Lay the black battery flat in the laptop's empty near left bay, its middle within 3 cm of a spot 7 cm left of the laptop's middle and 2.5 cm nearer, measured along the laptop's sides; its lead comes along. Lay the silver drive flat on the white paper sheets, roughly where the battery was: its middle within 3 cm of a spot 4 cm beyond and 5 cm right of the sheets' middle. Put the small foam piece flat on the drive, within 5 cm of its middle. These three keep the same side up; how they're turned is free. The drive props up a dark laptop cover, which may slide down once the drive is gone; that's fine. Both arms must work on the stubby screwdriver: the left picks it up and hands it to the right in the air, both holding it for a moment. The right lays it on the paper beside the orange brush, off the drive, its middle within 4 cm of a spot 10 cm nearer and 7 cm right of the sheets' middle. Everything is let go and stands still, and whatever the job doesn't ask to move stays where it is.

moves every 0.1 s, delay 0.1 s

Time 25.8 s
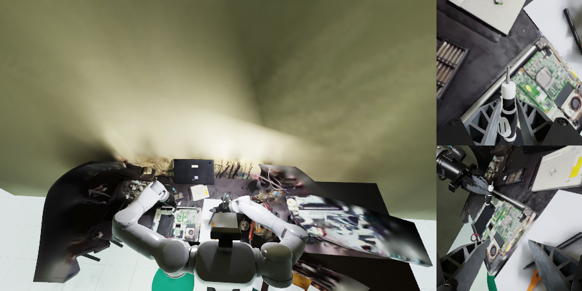C548 R481800368417555510552570549048e592752310 L423811379538592500569472433019e389709315

L545497498496477489490
L545497497496477490490
Re502495504 L545497497496477490490
R499500500e501495505 L545497497496478489490
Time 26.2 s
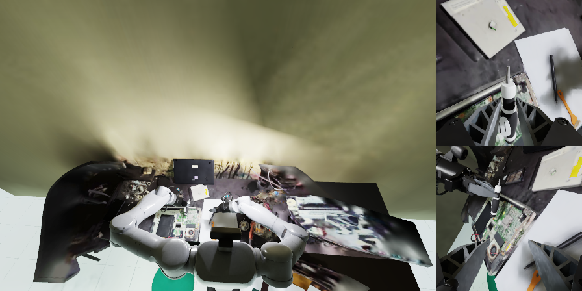C548 R481800368417555510552570549048e592751310 L442809379550586511582457463019e387711311

R499501500 L545497497496478489490
R492505500 L543496496496481491490
R485509500 L542494496497484492490
R476512498 L536489497498490495490
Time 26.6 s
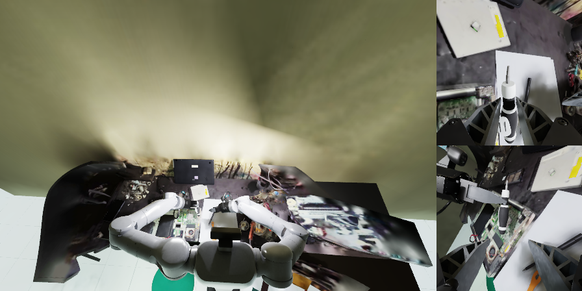C548 R480801368417555510552570549048e591751312 L459807378556579524582444493019e387713309

R472515498 L532486496499497498490
R478511497 L521487500
R485506496 L513491500
R493503498 L505497501
